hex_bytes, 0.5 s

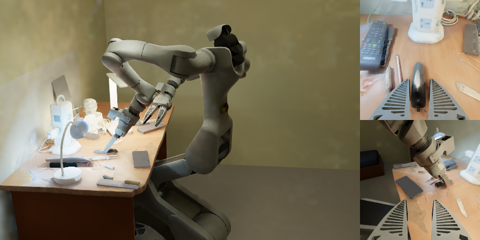R -151 692 1859, -41 57 -71, -86 0 50, 64. L -363 789 1755, -58 82 5, 9 0 100, 48. Base. Camera 818, 0 34 94, 100 0 0

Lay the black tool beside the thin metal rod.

80080080080080080072F8BB81F4A17F5801805984800800800
